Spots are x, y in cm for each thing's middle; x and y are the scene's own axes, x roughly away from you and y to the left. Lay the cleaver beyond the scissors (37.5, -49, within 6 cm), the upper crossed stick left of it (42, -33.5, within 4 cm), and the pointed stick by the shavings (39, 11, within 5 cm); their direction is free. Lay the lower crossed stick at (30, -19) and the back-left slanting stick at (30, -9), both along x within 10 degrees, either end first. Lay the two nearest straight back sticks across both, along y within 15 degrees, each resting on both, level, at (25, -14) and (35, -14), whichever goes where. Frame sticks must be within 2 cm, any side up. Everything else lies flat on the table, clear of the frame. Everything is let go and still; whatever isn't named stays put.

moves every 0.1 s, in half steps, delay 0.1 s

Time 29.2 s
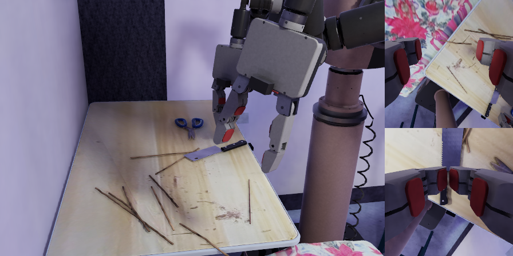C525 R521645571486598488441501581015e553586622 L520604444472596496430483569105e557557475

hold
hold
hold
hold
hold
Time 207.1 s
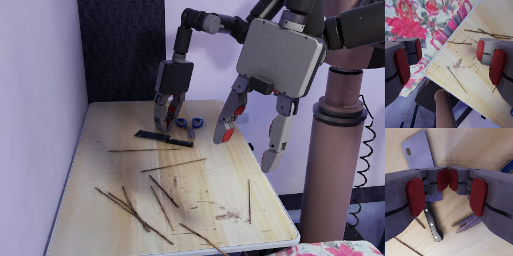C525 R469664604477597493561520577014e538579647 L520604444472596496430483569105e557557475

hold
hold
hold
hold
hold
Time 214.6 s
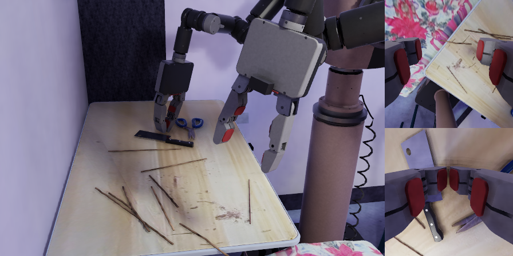C525 R469664604477597493561520577015e538579647 L520604444472596496430483569105e557557475

hold
hold
hold
R500470500
R502440500
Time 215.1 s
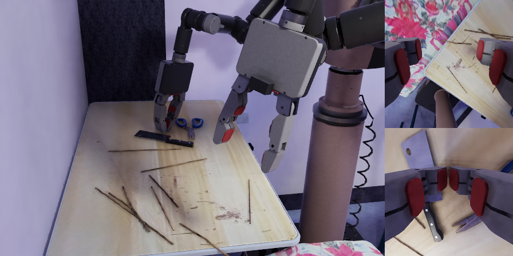C525 R469663605477597493561520577014e538579647 L520604444472596496430483569105e557557475

R498428498
R498430498
R496458498
R496488498
hold
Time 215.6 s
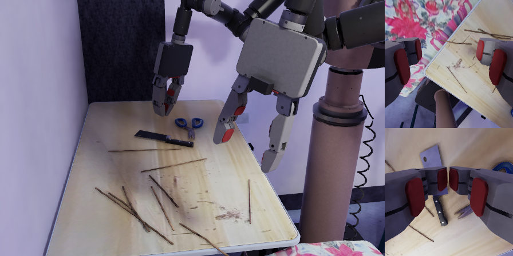C525 R468648605476597493561520577014e535572647 L520604444472596496430483569105e557557475

hold
hold
hold
hold
hold
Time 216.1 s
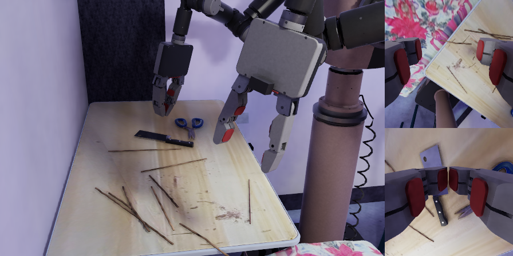C525 R468648605476597493561520577013e535573647 L520604444472596496430483569105e557557475

hold
R500504496500502502500e504510500
R500512484497506508500e514532498
R502522464494510515500e529556494
R509526445488516519500e542574489
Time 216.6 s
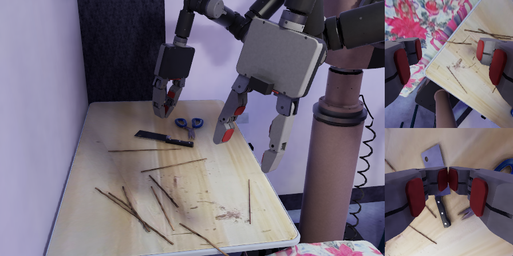C525 R468650603472596493563524574013e538577646 L520604444472596496430483569105e557557475

R519518428479520520500e554580487
R530506421473524519500e564580486
R538494422468526516500e570574487
R541484432464526512500e568564490
R534482452469520506500e557546493
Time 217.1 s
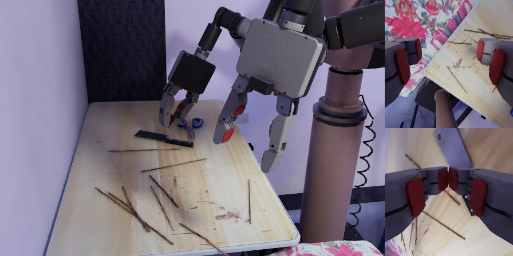C525 R473651585453586480571550550014e551596643 L520604444472596496430483569105e557557475

R521488474482512502500e535526494
R509496489494506501500e512508498
R502500496
hold
hold
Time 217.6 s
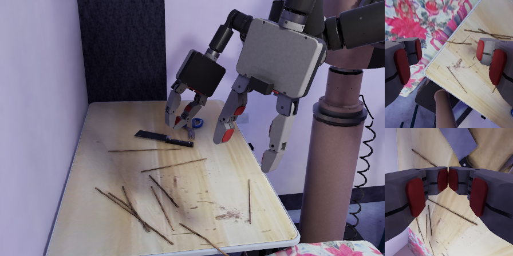C525 R477649580450583474573556538014e558602642 L520604444472596496430483569105e557557475

hold
hold
hold
hold
hold
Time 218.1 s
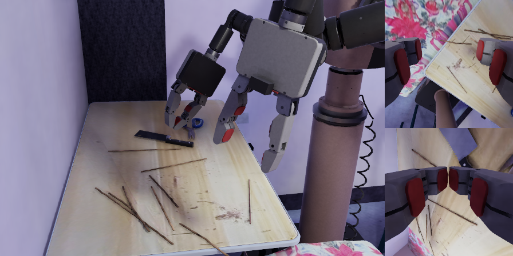C525 R477649580450583474573556538015e558602642 L520604444472596496430483569105e557557475

hold
hold
hold
hold
hold
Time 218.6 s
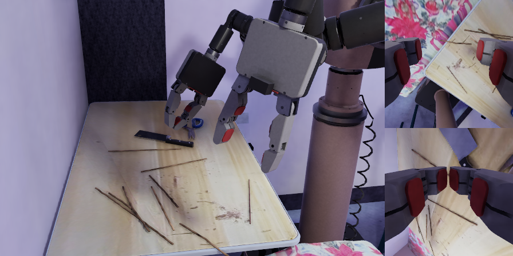C525 R477649580450583474573556538015e558602642 L520604444472596496430483569105e557557475

hold
hold
hold
hold
hold
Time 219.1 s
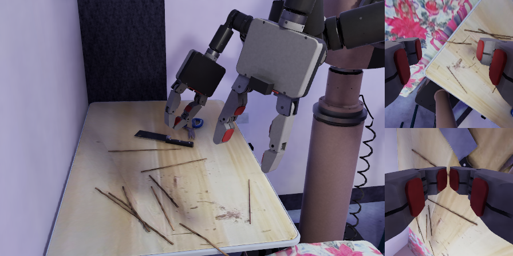C525 R477649580450583474573557538015e558602642 L520604444472596496430483569105e557557475

hold
hold
hold
hold
hold
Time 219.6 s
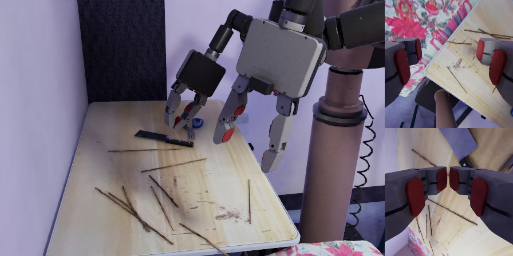C525 R477649580450583474573557538015e558602642 L520604444472596496430483569105e557557475

hold
hold
hold
hold
hold
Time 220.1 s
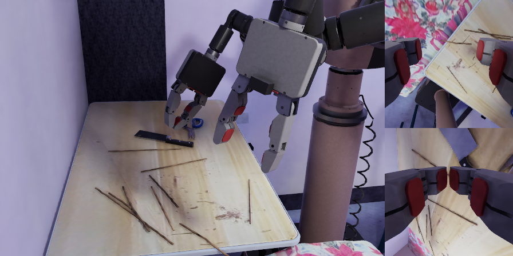C525 R477649580450583474573557538015e558602642 L520604444472596496430483569105e557557475

hold
hold
hold
hold
hold
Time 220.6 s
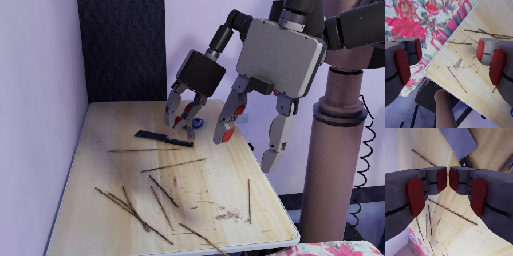C525 R477649580450583474573557538014e558602642 L520604444472596496430483569105e557557475

hold
hold
hold
hold
hold
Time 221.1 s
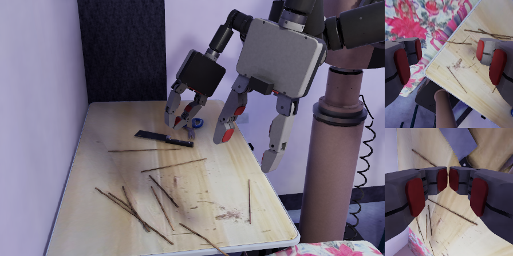C525 R477649580450583474573557538014e558602642 L520604444472596496430483569105e557557475

hold
hold
hold
hold
hold
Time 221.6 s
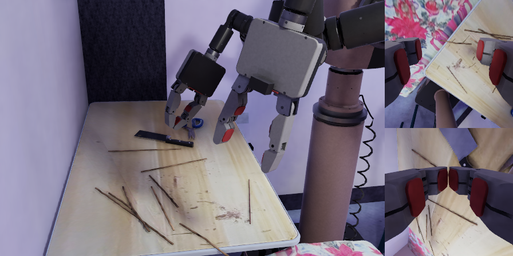C525 R477649580450582474573557538013e558602642 L520604444472596496430483569105e557557475

hold
hold
hold
hold
hold
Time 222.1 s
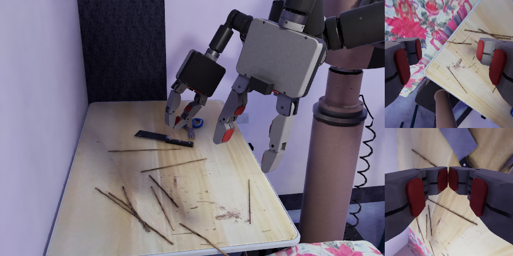C525 R477649580450582474573557538013e558602642 L520604444472596496430483569105e557557475

hold
hold
hold
hold
hold
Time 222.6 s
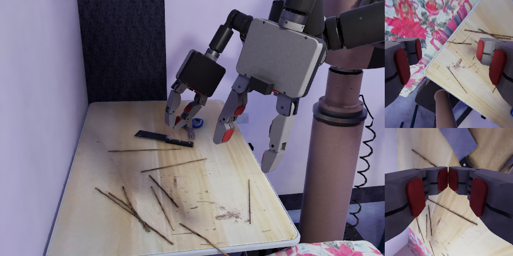C525 R477649580450582474573557538014e558602642 L520604444472596496430483569105e557557475

hold
hold
hold
hold
hold
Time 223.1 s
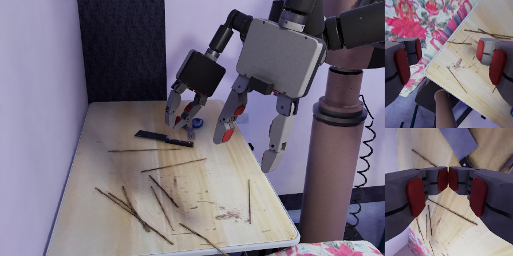C525 R477649580450582474573557538014e559602642 L520604444472596496430483569105e557557475

hold
R500512500500500500521
R500524502498500500521
R502528502500500498507
R502530502
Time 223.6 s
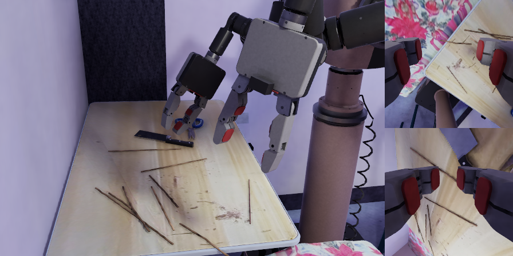C525 R477652579450582473573557538034e560603643 L520604444472596496430483569105e557557475

R500528500e523514497
R502518502e521512493
R506516501
R508522503
R508516503
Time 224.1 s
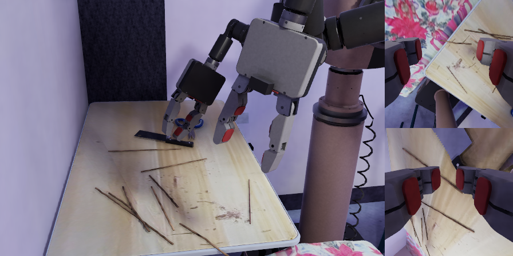C525 R477657579450583474574556537035e563605643 L520604444472596496430483569105e557557475

R502504502
R489500507
R478500511
R476502513
R476502515e496496503
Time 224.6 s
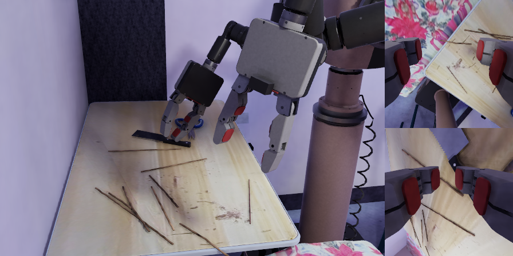C525 R475658580450582473574557537034e563605644 L520604444472596496430483569105e557557475

R474500515
R478500513
R486500516
R490500519
R489500523
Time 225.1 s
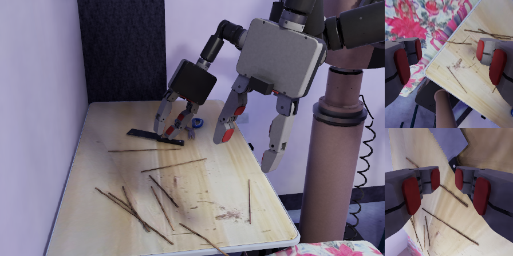C525 R470658584450582474574557537034e561604646 L520604444472596496430483569105e557557475

R489500525
R487500527
R487502527
R489502527
R494500517
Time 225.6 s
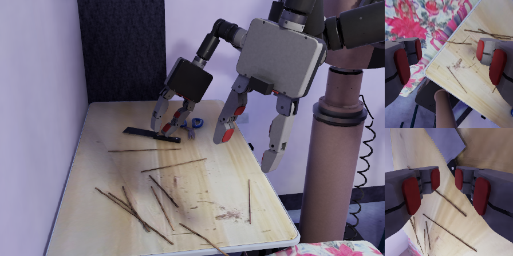C525 R467658591450582474573557537034e560604650 L520604444472596496430483569105e557557475

R492500519
R489500525
R488500529
R489500527
R487502527
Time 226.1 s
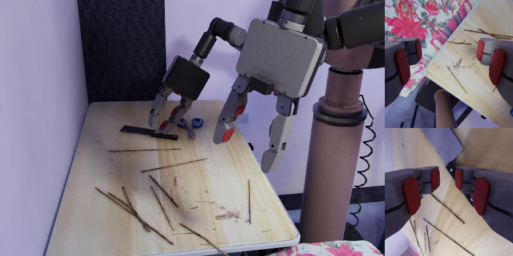C525 R464658596450582474573557537034e559603654 L520604444472596496430483569105e557557475

R492500517
R492500517
R489502523
R494502517
R497500508
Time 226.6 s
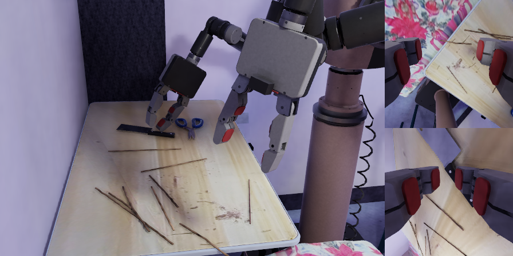C525 R462658602450582474573557537034e558603657 L520604444472596496430483569105e557557475

R500500504
R496486501
R492472499
R494442497
R496416500
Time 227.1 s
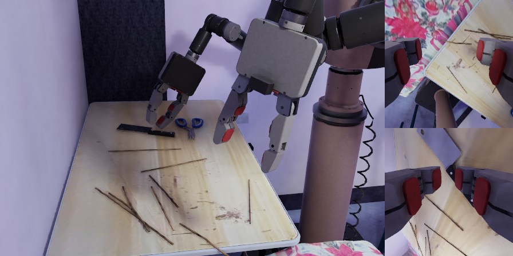C525 R461655604451583475574555538034e556601657 L520604444472596496430483569105e557557475

R494444497
R496484498
hold
hold
hold
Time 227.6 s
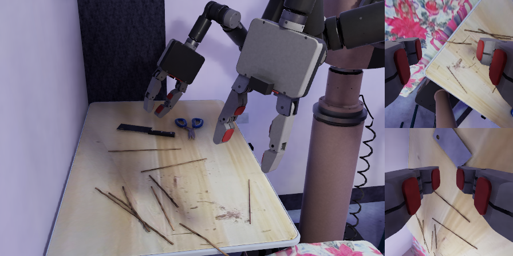C525 R460645603449582474573557538035e552598656 L520604444472596496430483569105e557557475

hold
R500500500498500500505
hold
hold
hold
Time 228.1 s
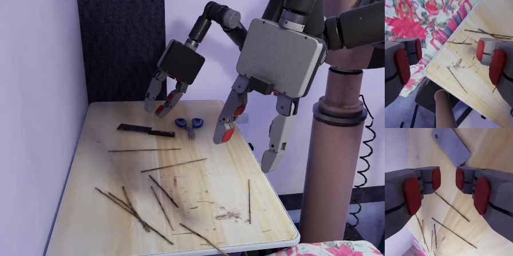C525 R461646603450583474573556538035e552598656 L520604444472596496430483569105e557557475

hold
hold
hold
hold
hold
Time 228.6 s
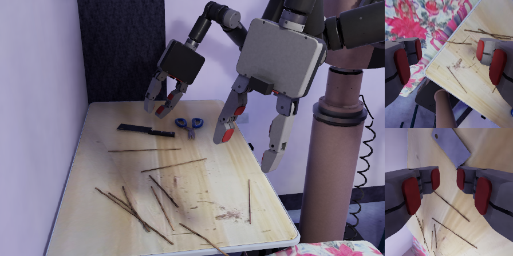C525 R461646603450583474574556538036e552598656 L520604444472596496430483569105e557557475

hold
hold
hold
hold
hold
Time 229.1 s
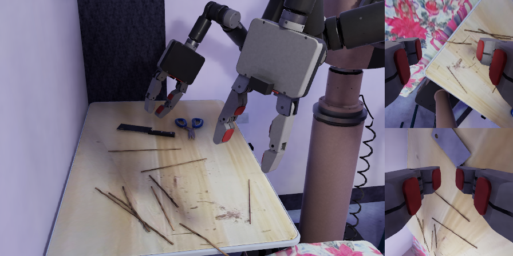C525 R461646603450583474574556538035e552598656 L520604444472596496430483569105e557557475

hold
hold
hold
hold
hold
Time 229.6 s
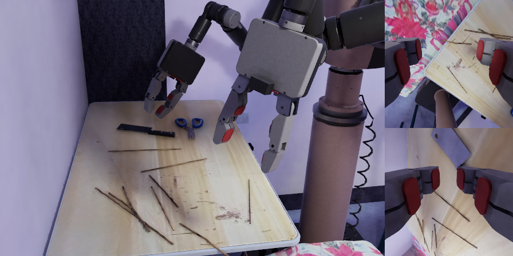C525 R461646603450583474574556538035e552598656 L520604444472596496430483569105e557557475

hold
hold
hold
hold
hold
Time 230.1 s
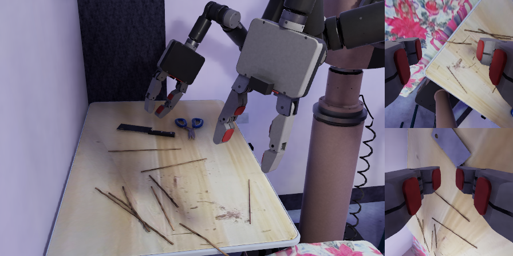C525 R461646603450583474574556538035e552598656 L520604444472596496430483569105e557557475

hold
hold
hold
hold
hold
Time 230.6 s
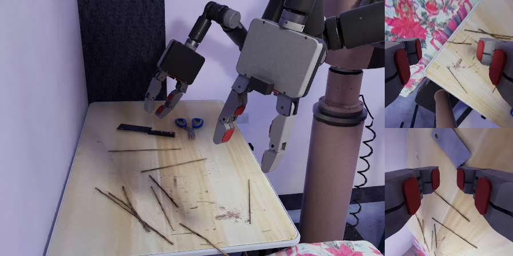C525 R461646603450583474574556538036e552598656 L520604444472596496430483569105e557557475

hold
hold
hold
hold
hold
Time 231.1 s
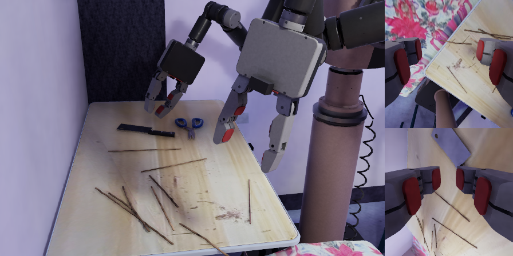C525 R461646603450583474574556538035e552598656 L520604444472596496430483569105e557557475

hold
hold
hold
hold
hold
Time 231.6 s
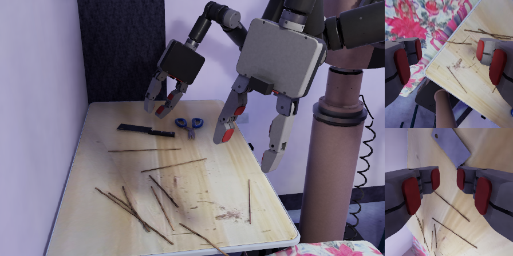C525 R461646603450583474574556538037e552598656 L520604444472596496430483569105e557557475

hold
hold
hold
hold
hold
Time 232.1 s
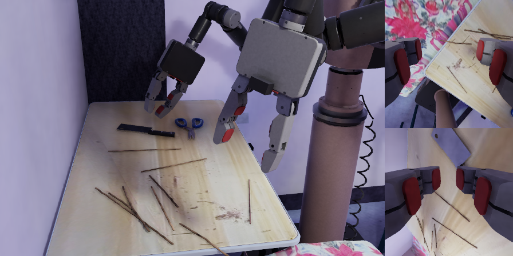C525 R461646603450583474574556538034e552598656 L520604444472596496430483569105e557557475

hold
hold
hold
hold
hold
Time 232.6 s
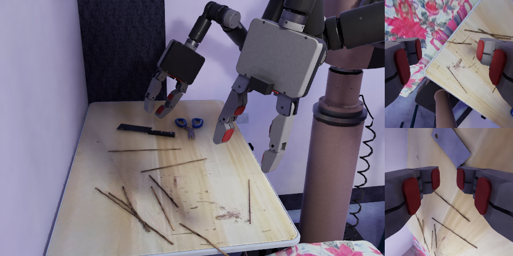C525 R461646603450583474574556538037e552598656 L520604444472596496430483569105e557557475

hold
hold
hold
hold
hold
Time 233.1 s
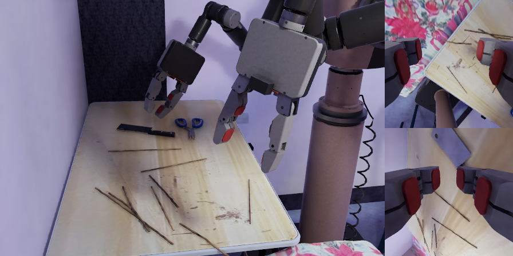C525 R461646603450583474574556538035e552598656 L520604444472596496430483569105e557557475

hold
hold
hold
hold
hold
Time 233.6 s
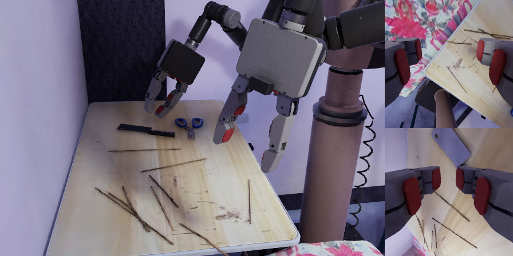C525 R461646603450583474574556538035e552598656 L520604444472596496430483569105e557557475

hold
hold
hold
hold
hold
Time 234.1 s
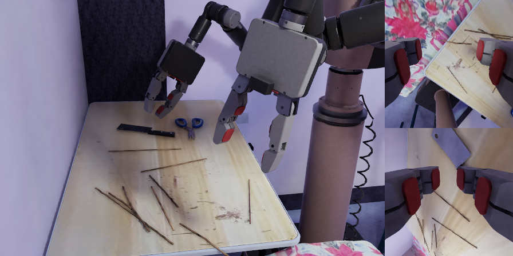C525 R461646603450583474574556538035e552598656 L520604444472596496430483569105e557557475

hold
hold
hold
hold
hold
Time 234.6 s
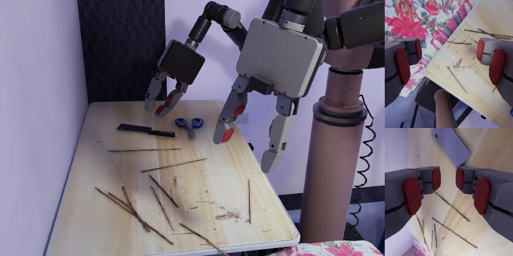C525 R461646603450583474574556538035e552598656 L520604444472596496430483569105e557557475

hold
hold
hold
hold
hold
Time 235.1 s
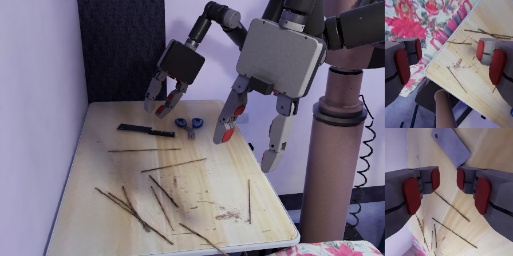C525 R461646603450583474574556538036e552598656 L520604444472596496430483569105e557557475

hold
R500500500500500500505
hold
hold
hold
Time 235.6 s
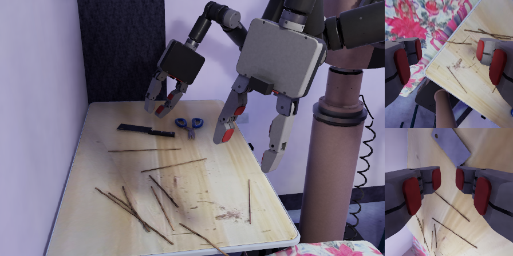C525 R461646603450583474574556538035e552598655 L520604444472596496430483569105e557557475

R505506462500492502500e501500490
R520516368497472506500e502502464
R549522266491450509500e508500435
R577512223489442511500e512498421
R590500249488448513500e511492425
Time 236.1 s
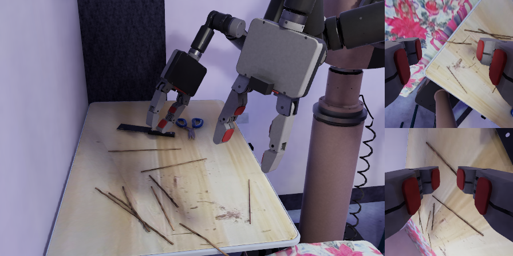C525 R467648569454578458559562552036e553598648 L520604444472596496430483569105e557557475

R567492335493466511500e510494451
R530498435498486504500e505496478
R505502489
hold
hold
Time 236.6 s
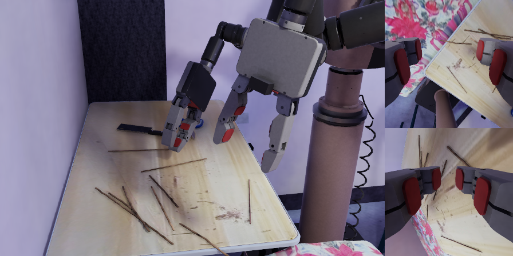C525 R478648540460574445543568559035e555597638 L520604444472596496430483569105e557557475

hold
hold
hold
hold
hold
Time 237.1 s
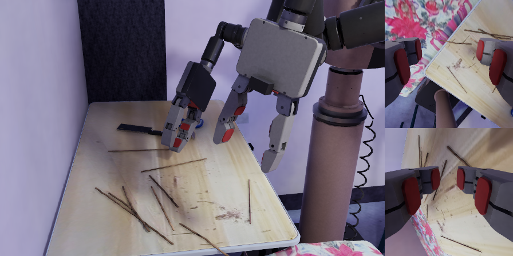C525 R478648540460574445543568560036e555597638 L520604444472596496430483569105e557557475

hold
hold
hold
hold
hold
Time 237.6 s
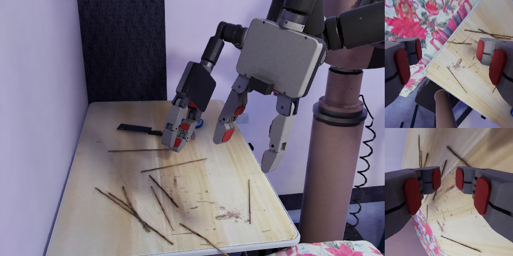C525 R478648540460574445543568560035e555597638 L520604444472596496430483569105e557557475

hold
hold
hold
hold
hold
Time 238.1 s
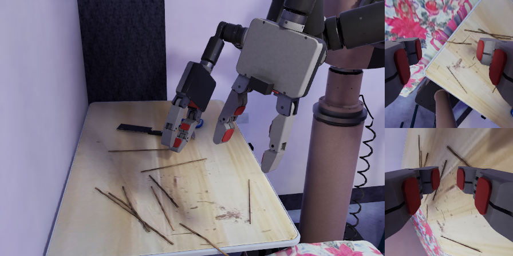C525 R478648540460574445543568560036e555597638 L520604444472596496430483569105e557557475

hold
hold
hold
hold
hold
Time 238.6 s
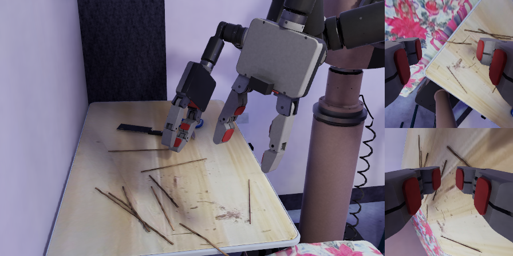C525 R478648540460574445543568560035e555597638 L520604444472596496430483569105e557557475

hold
hold
hold
hold
hold
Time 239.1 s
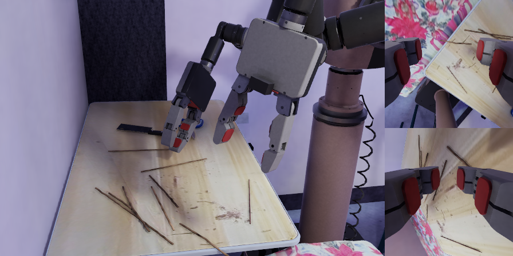C525 R478648540460574445543568560037e555597638 L520604444472596496430483569105e557557475

hold
hold
hold
hold
hold
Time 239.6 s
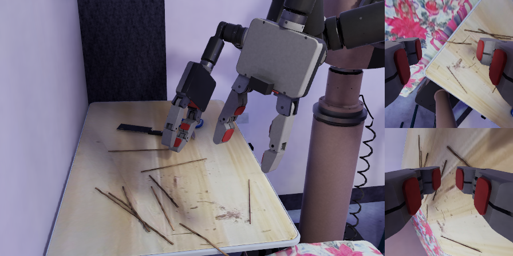C525 R478648540460574445543568560035e555597638 L520604444472596496430483569105e557557475

hold
hold
hold
hold
hold
